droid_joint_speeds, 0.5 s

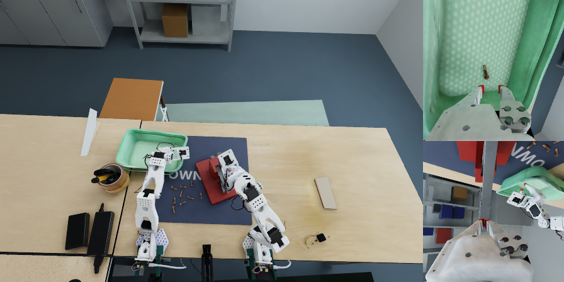R joints -38 -33 3 59 90, 200 -47 198, 72 45 -53, -54 84 -2, 0. L joints 4 29 -28 58 16, 327 164 57, 50 -3 -86, 86 12 49, 20. Camera -103 -3 871, 52 -1 -85, 2 -100 2

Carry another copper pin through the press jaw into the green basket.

[0.00, 0.00, 0.00, 0.00, 0.00, 1.00, 0.00, -0.12, -0.11, 0.24, 0.00, 0.83]
